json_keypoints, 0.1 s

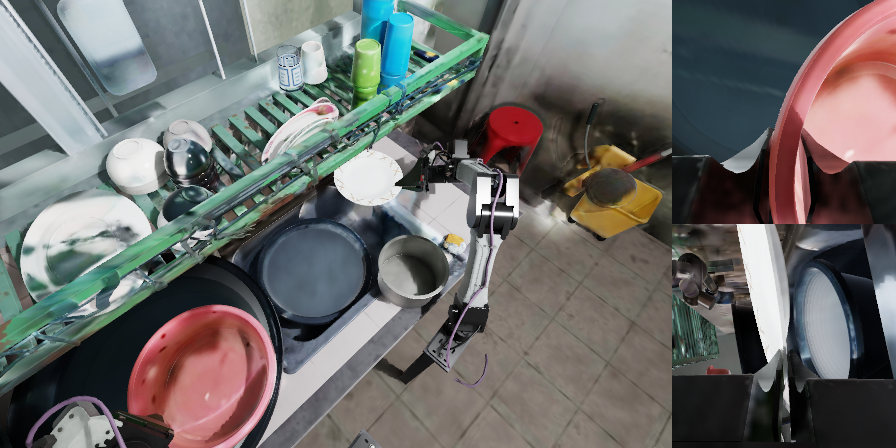R 399 -458 114, 83 49 -28, -21 -19 -96, 3. L 322 392 285, 75 -9 -66, 10 -97 24, 19. Camera 72 188 966, 37 -39 -84, -73 -68 0
{"right": {"points": [300.0, -516.6, 146.9, 401.9, -456.1, 124.8, 397.1, -460.5, 102.6]}, "left": {"points": [232.2, 402.4, 364.3, 323.5, 372.9, 289.6, 319.7, 411.0, 280.3]}}

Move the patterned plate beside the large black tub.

{"right": {"points": [299.6, -475.8, 141.9, 392.0, -402.2, 118.5, 387.6, -405.5, 99.3]}, "left": {"points": [232.4, 402.4, 364.0, 322.8, 382.3, 287.0, 320.8, 401.7, 282.3]}}
